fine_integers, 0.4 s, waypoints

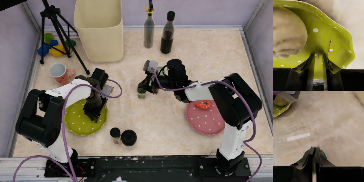R 338 23 87, 24 93 -29, 97 -25 -2, 1. L 212 224 21, 2 -1 -100, -41 -91 0, 11. Camera -159 30 953, 48 1 -88, -1 -100 -1
33815,2323,8708,-16392,-12432,-11987,74,21192,22414,2074,30698,-6544,325,1128

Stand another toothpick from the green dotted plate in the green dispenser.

33862,2343,8778,-16352,-12460,-12043,1574,21463,22216,1871,30595,-6665,572,0
